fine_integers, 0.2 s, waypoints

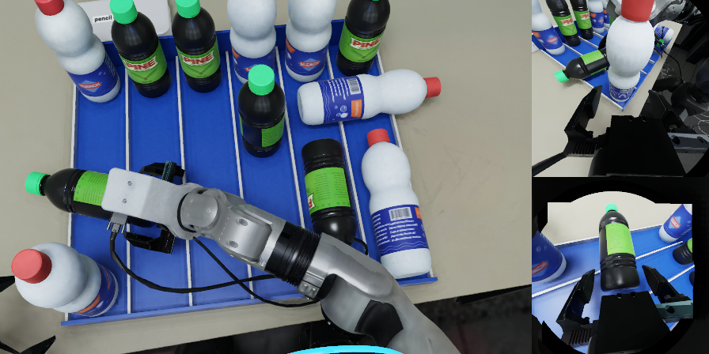R 311 197 56, 32 74 -59, 95 -26 19, 82. L 163 298 122, 54 -75 -40, -81 -58 0, 82. Camera 103 27 675, 36 -2 -93, -5 -100 0
31147,19718,5644,-19036,-16017,-11390,8242,16283,29792,12225,20237,-10341,13297,8171

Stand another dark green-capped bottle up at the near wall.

31356,20069,5038,-18959,-16207,-11449,7875,16276,29790,12221,20264,-10325,13287,8280
